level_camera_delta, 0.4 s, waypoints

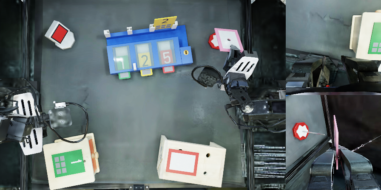R 287 656 172, 3 50 87, 9 -86 50, 3. L -282 648 -46, 0 100 -1, 20 0 -98, 29. Camera 853, 2 100 5, 100 -2 0

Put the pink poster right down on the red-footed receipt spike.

R522540539509492494497 L500500500500500500501
